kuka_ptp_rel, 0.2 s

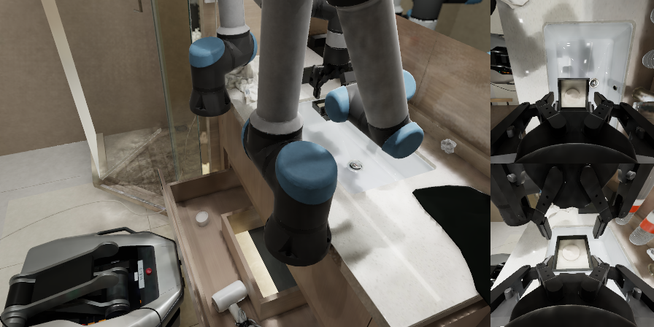R joints -179 -88 151 -156 -40 -85, 299 -2 722, 3 76 -65, 100 -4 0, 77. L joints -243 -95 127 -121 -90 -151, 301 39 757, 0 0 -100, 100 -2 0, 85. Camera -293 -744 1270, 29 71 -64, 93 -37 0

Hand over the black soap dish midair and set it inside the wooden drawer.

R: GRIP(36.8)
L: PTP_REL {A1 0.07, A2 1.65, A3 1.69, A4 -3.35, A5 0.00, A6 0.21}
L: GRIP(84.5)
